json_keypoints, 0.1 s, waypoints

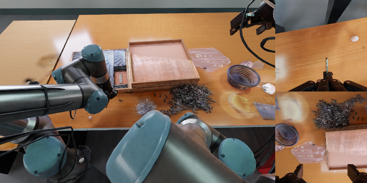R 373 -369 424, 49 -1 -87, -1 100 -2, 87. L 311 171 74, 0 0 -100, 15 99 0, 3. Camera -119 1 728, 60 2 -80, 1 -100 -1
{"right": {"points": [314.7, -367.1, 528.6, 373.3, -422.3, 424.7, 372.6, -314.9, 422.8]}, "left": {"points": [311.2, 171.2, 194.4, 312.6, 182.5, 74.4, 309.3, 159.7, 74.4]}}

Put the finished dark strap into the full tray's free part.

{"left": {"points": [410.2, 157.4, 207.5, 410.6, 167.5, 87.6, 409.0, 147.6, 87.5]}}
